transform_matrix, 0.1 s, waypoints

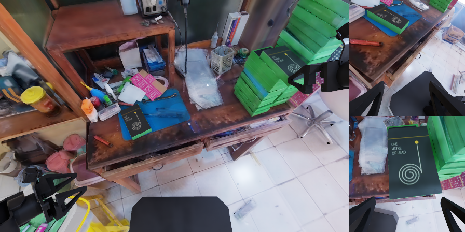R 535 -344 269, 66 12 -74, 20 -98 1, 99. L 293 320 83, 58 -64 -50, -58 -76 30, 68. Base. Camera 218 27 581, 53 1 -85, 0 -100 -1
right matrix: 0.728 0.197 0.656 0.535 0.154 -0.980 0.124 -0.344 0.668 0.011 -0.744 0.269; gripper: 0.099
left matrix: 0.572 -0.576 0.584 0.293 -0.111 -0.760 -0.640 0.320 0.813 0.301 -0.499 0.083; gripper: 0.068
base: 0.000 0.000 0.000

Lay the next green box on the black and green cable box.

right matrix: 0.725 0.198 0.660 0.527 0.154 -0.980 0.124 -0.353 0.671 0.011 -0.741 0.263; gripper: 0.100
left matrix: 0.574 -0.575 0.583 0.293 -0.112 -0.761 -0.639 0.321 0.811 0.301 -0.501 0.083; gripper: 0.070
base: 0.000 0.000 0.001
